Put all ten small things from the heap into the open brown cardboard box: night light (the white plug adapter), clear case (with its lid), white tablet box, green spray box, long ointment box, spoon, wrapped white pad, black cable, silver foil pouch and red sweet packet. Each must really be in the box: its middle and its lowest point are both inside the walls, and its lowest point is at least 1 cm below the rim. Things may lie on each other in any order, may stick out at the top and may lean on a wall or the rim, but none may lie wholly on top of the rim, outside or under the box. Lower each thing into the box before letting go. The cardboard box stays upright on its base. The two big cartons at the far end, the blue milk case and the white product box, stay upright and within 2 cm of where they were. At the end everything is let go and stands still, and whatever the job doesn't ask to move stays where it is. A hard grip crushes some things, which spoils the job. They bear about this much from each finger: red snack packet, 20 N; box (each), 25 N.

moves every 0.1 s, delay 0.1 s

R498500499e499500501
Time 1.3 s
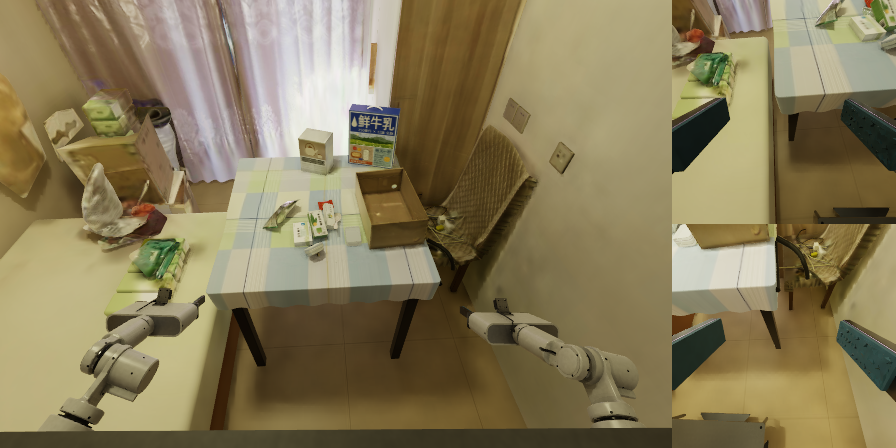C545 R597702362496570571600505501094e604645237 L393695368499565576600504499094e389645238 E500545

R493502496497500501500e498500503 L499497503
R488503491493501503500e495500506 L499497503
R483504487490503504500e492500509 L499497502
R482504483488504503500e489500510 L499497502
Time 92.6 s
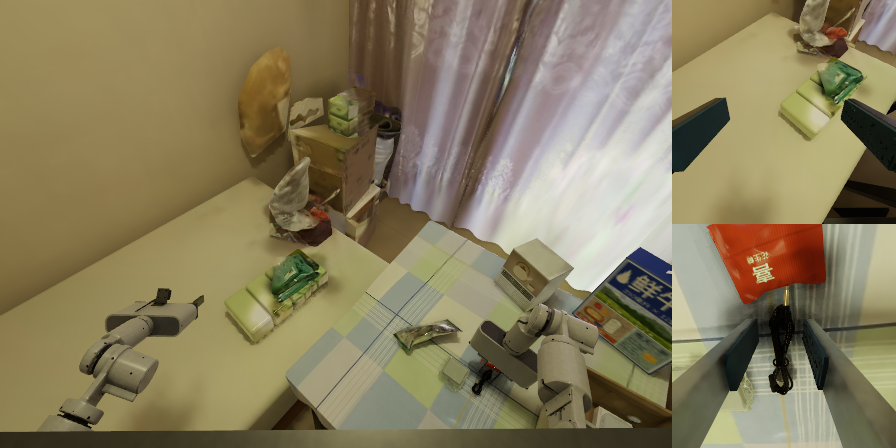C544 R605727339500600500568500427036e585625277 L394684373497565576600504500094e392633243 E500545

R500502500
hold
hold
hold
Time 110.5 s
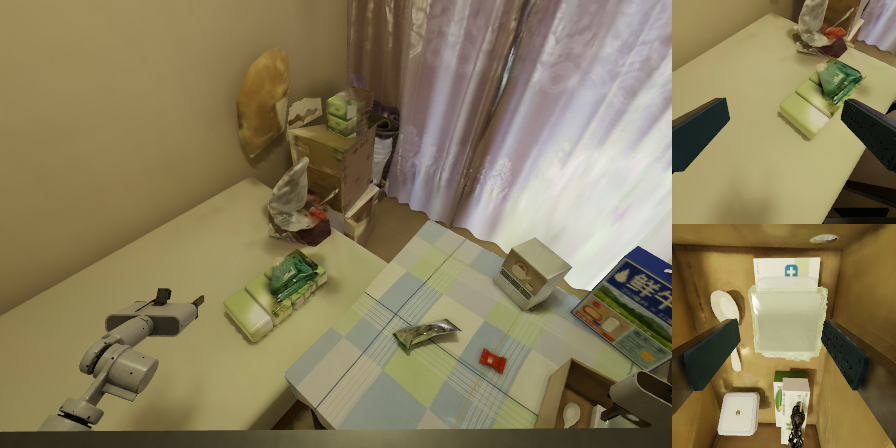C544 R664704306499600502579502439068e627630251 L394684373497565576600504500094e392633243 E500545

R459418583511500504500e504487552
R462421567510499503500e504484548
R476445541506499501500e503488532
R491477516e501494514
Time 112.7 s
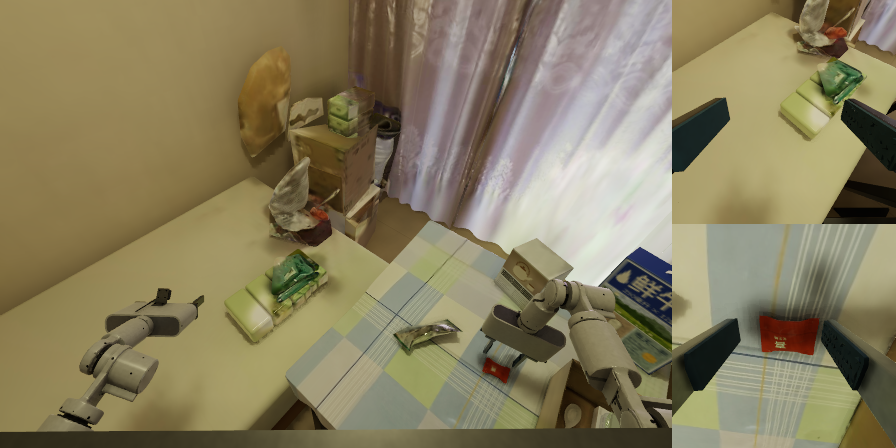C544 R614718348500600500585500447068e611623282 L394684373497565576600504500094e392633243 E500545

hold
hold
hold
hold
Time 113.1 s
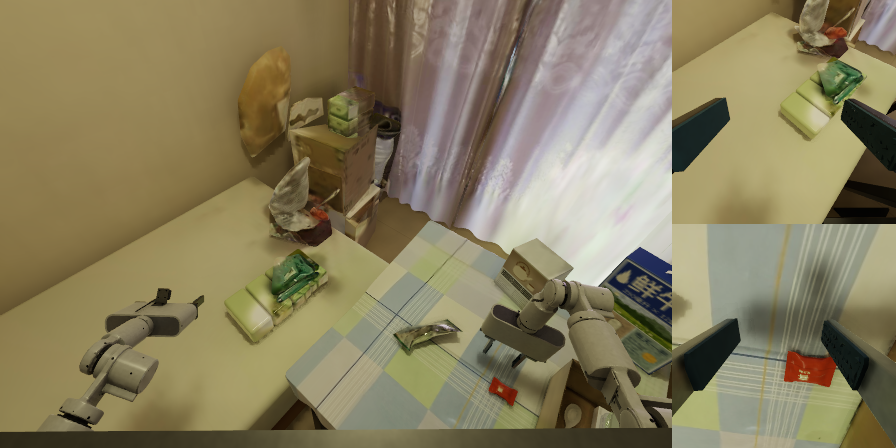C544 R614718349500600500585500447068e611622282 L394684373497565576600504500094e392633243 E500545

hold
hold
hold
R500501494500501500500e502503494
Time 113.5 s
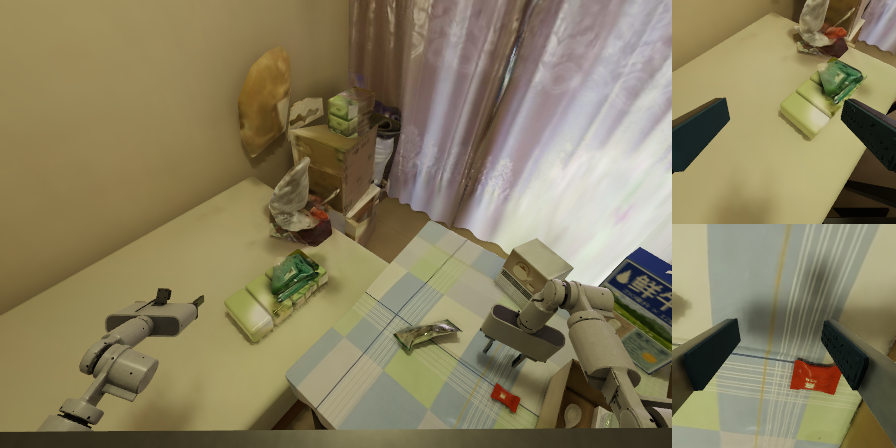C544 R614718349500600500585500447068e611623281 L394684373497565576600504500094e392633243 E500545

R501503480500504499500e504510478
R499504462499508499500e507516461
R496504451499508499500e508517452
R493502452499506499500e508514454
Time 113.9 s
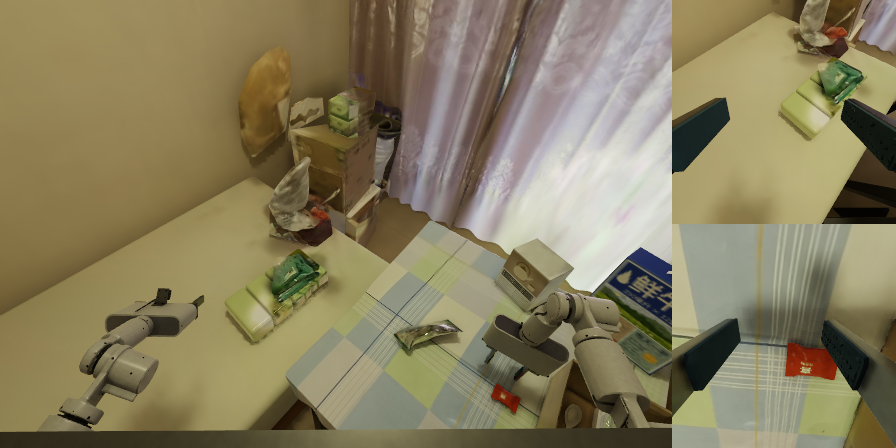C544 R613719339501600500580499440068e613627272 L394684373497565576600504500094e392633243 E500545

R494500465499504500500e505508469
R498500484e502502487
R500500497
hold
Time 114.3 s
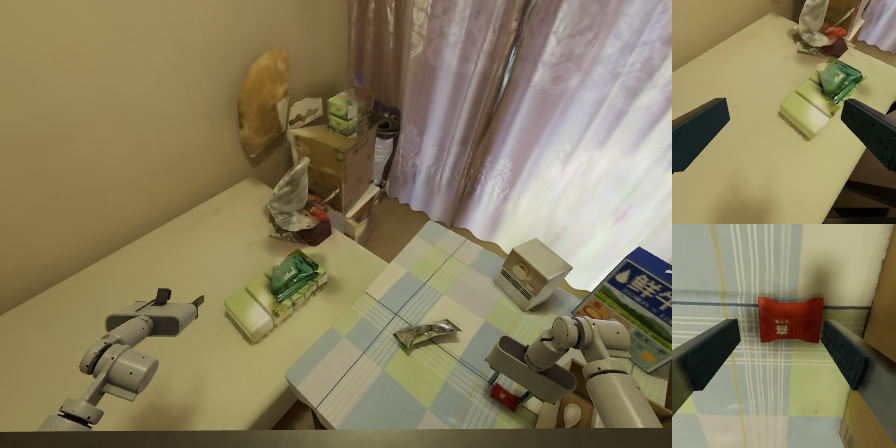C544 R612720327502600499578498437068e615630261 L394684373497565576600504500094e392633243 E500545

hold
hold
R500503499499500500524
R500506500499500500524
R500506500500501500514
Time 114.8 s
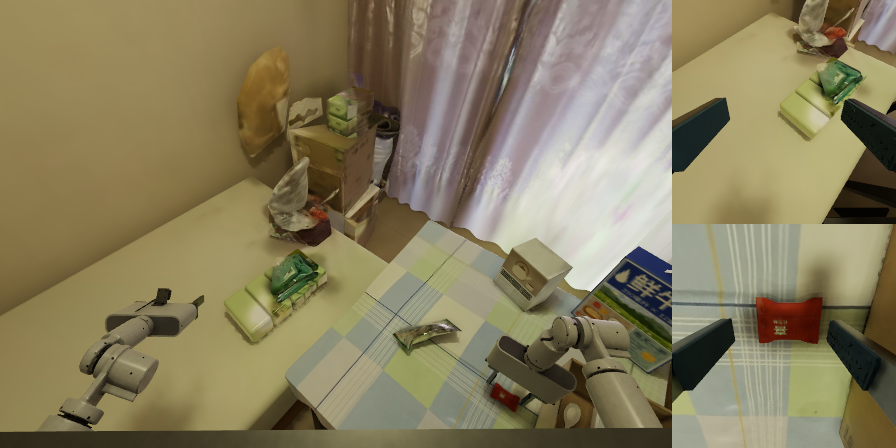C544 R612721327502600498577498436084e615630261 L394684373497565576600504500094e392633243 E500545

R500505500
R500505499
R500503500
R500503500
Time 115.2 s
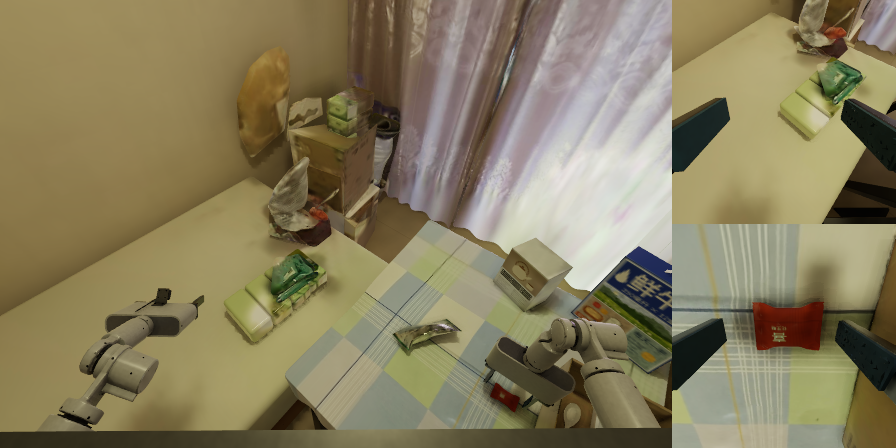C544 R612723327502600498577498436092e614630261 L394684373497565576600504500094e392633243 E500545

R500503500
R500503500
R500503500
R500503500
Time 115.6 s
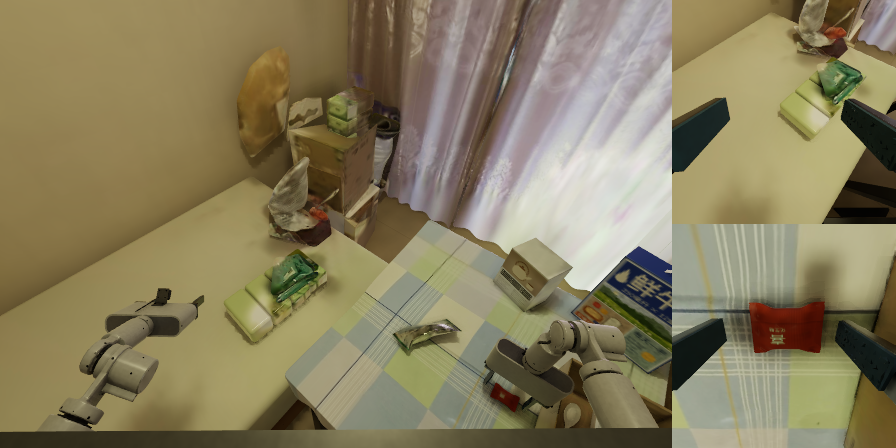C544 R613724327502600498576497435092e614630262 L394684373497565576600504500094e392633243 E500545

R500503500
R500502500
R500502500
R500502500
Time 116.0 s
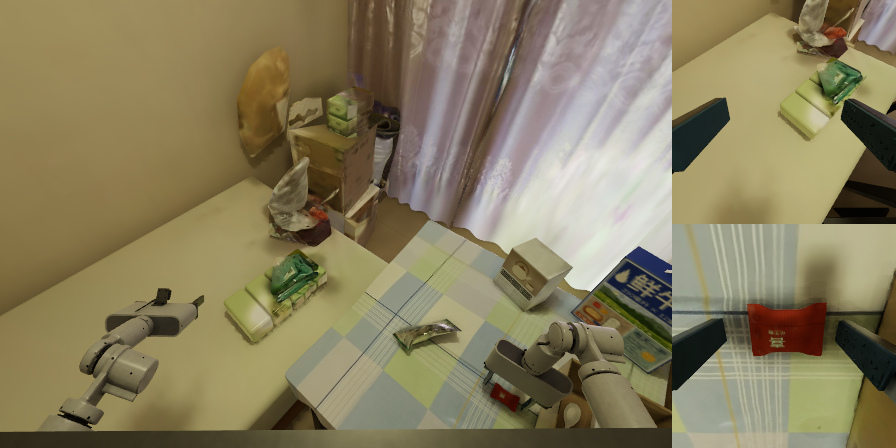C544 R613726327502600498576497435092e614630262 L394684373497565576600504500094e392633243 E500545

R500502500
R500502500
R500502500
R500502500
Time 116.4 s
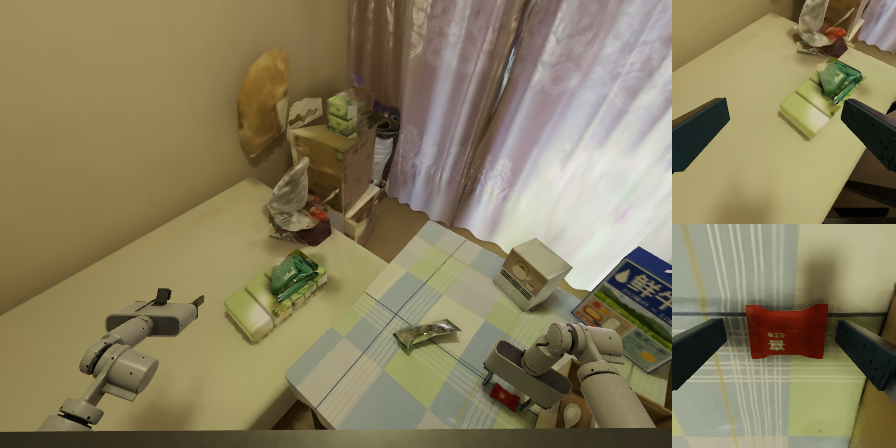C544 R613727327502600498576498435092e613630262 L394684373497565576600504500094e392633243 E500545

R500502500
R500502500
R500502500
hold
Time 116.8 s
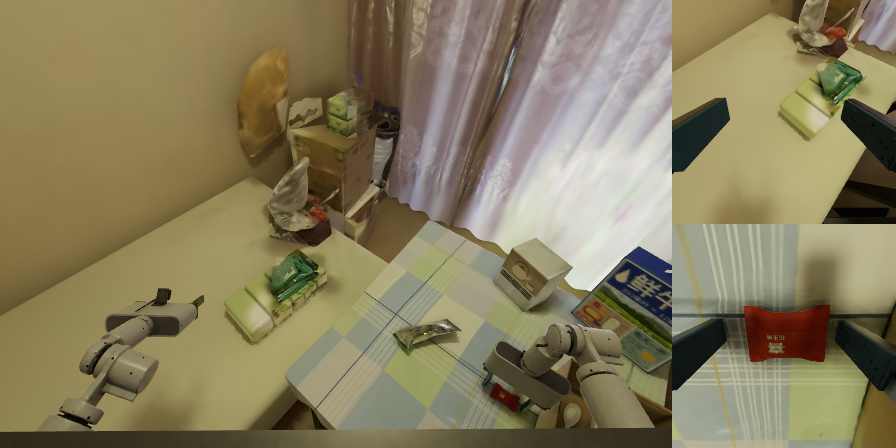C544 R613728327502600498576498435092e613630262 L394684373497565576600504500094e392633243 E500545

hold
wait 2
R500499500500500499495
R500499500500500499495
R500500500500500500495
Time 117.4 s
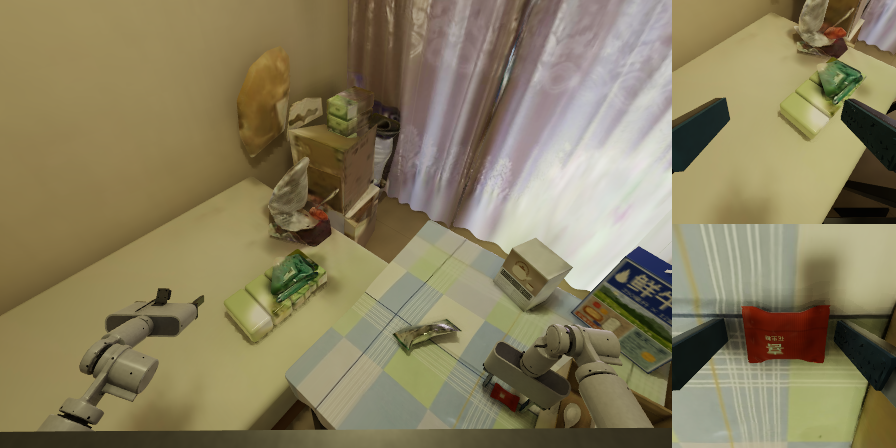C544 R613728327502600498576497436088e613630262 L394684373497565576600504500094e392633243 E500545

R500500500500500500495
R500499500500500500495
R500499500500500500495
R500500500500500500495
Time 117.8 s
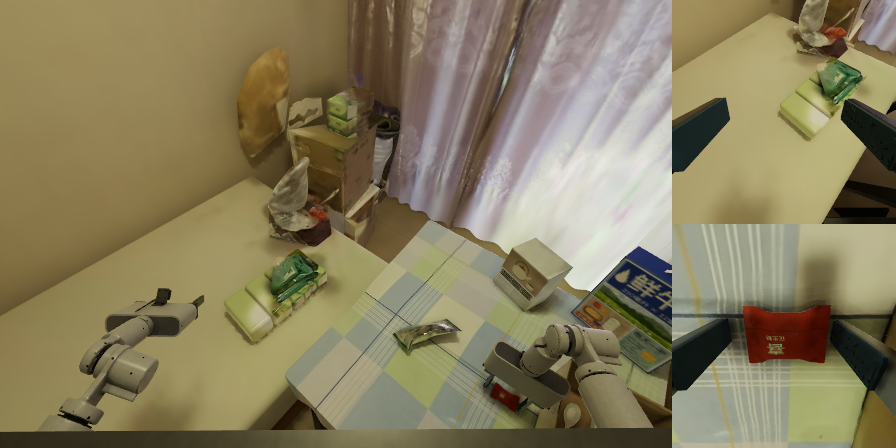C544 R613728327502600498576497436082e613630262 L394684373497565576600504500094e392633243 E500545

R500500500500500500495
R500499500500500500495
R500499500500500500495
R500500500500500500495
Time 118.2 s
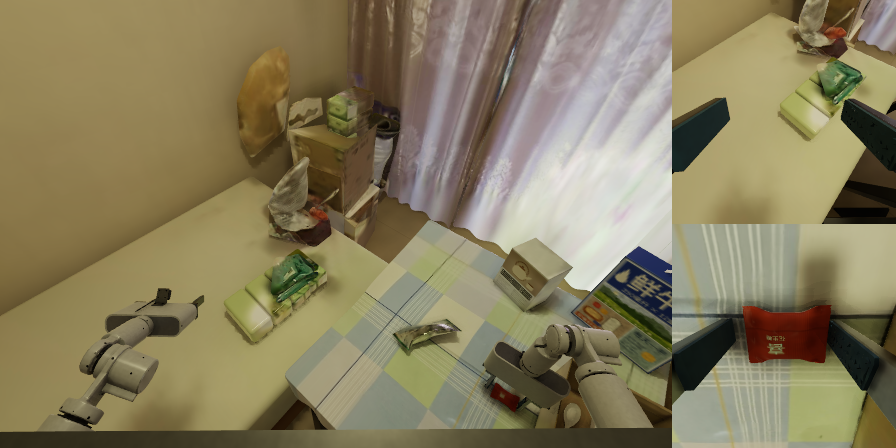C544 R613728327502600498576497436075e613630262 L394684373497565576600504500094e392633243 E500545

R500500500500500500495
R500499500500500500495
R500499500500500500495
R500500500500500500495
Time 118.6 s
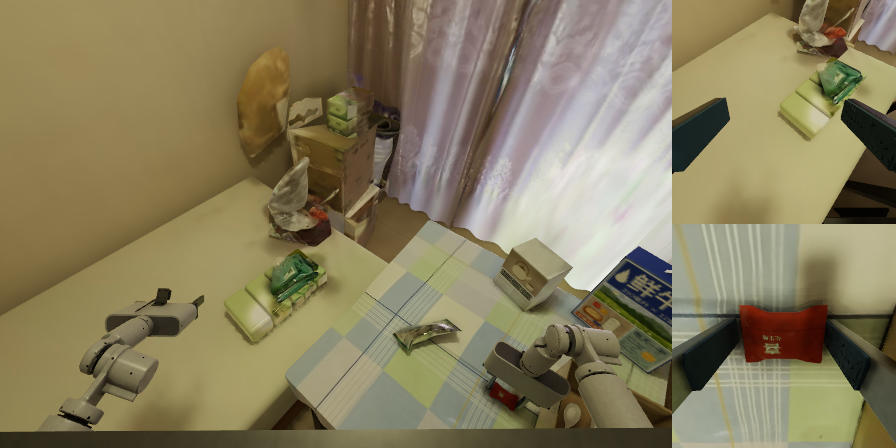C544 R613728327502600498576497436068e613630262 L394684373497565576600504500094e392633243 E500545

R500500500500500500495
R500499500500500500495
R500499500500500500495
R500499500500500500495
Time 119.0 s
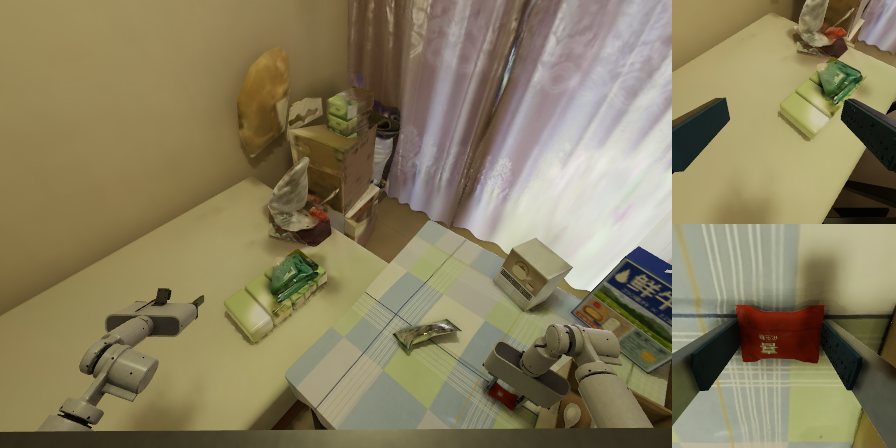C544 R613728327502600498576497436062e613630262 L394684373497565576600504500094e392633243 E500545

R500500500500500500495
R500500500500500500495
R500499500500500500495
R500499500500500500495
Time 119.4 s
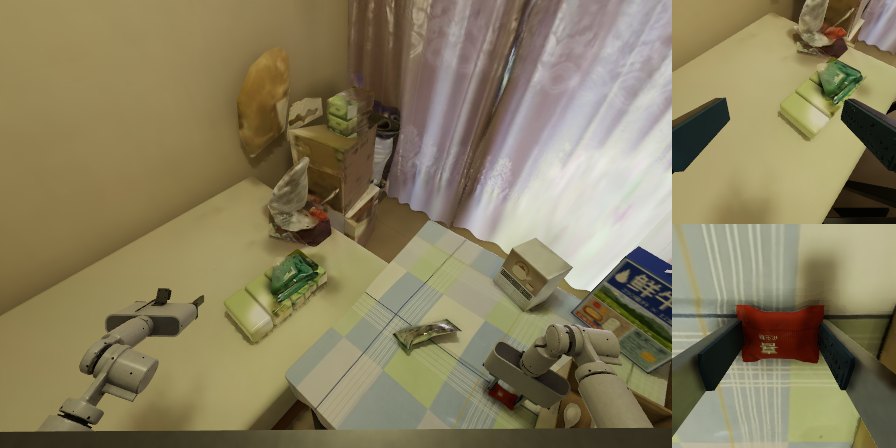C544 R613728327502600498576497436057e613630262 L394684373497565576600504500094e392633243 E500545

R500500500500500500495
R500500500500500500508
R500493500
R500487500
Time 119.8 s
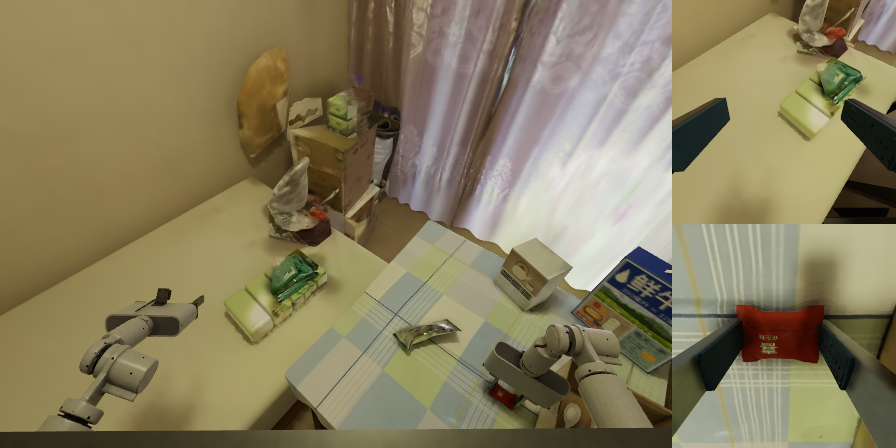C544 R613728327502600498577497436057e613630262 L394684373497565576600504500094e392633243 E500545

R500486500
R500486500
R500485500
R501491499
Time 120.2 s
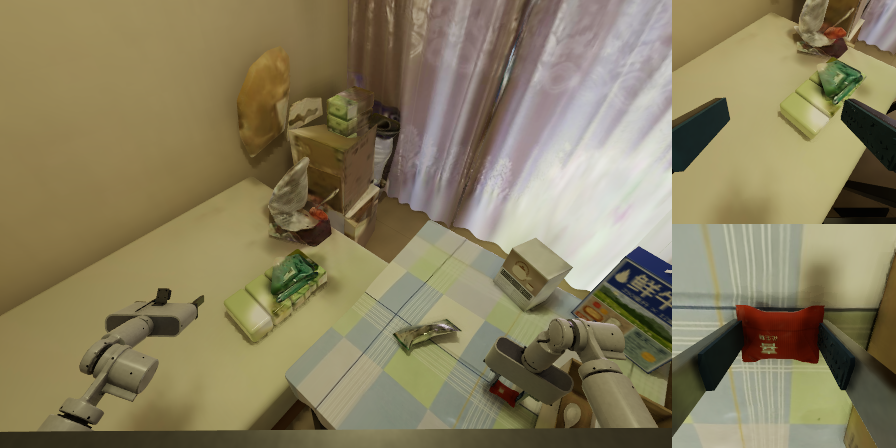C544 R612722327502600499577497436057e614630261 L394684373497565576600504500094e392633243 E500545

R501498499
hold
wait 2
R503493503e502499502
R513476509502501503500e509498502
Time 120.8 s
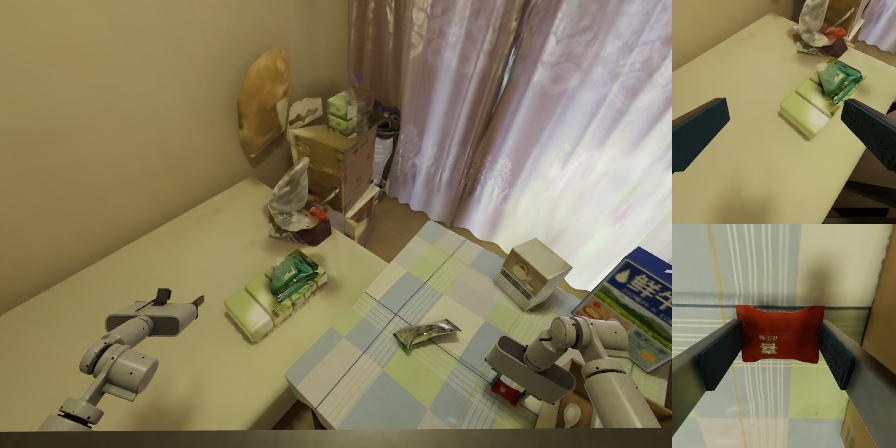C544 R612720327502600498577497436057e615630261 L394684373497565576600504500094e392633243 E500545

R525454516504501507500e518496502
R535436518507499508500e525494502
R539423516510496506500e528492501
R537419510511492504500e529491501
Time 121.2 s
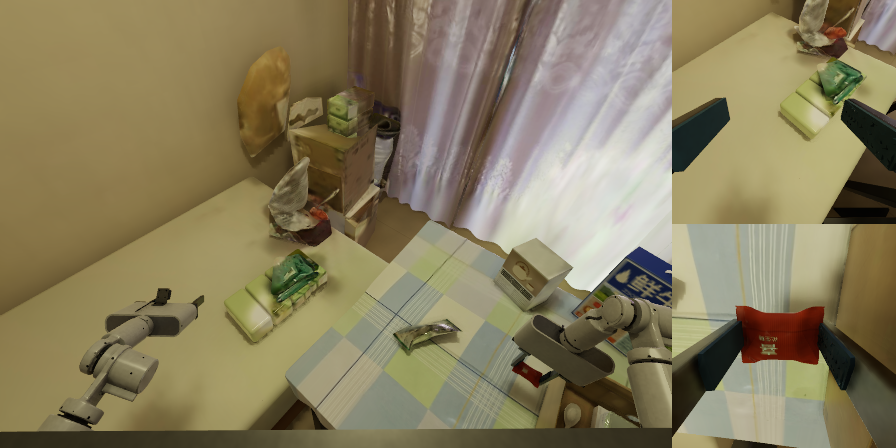C544 R623699334493600506577510437057e622628262 L394684373497565576600504500094e392633243 E500545

R532424503510490502500e528490502
R524439498509491500500e523491501
R514463497506494499500e514494500
R506486498502498499500e505497501
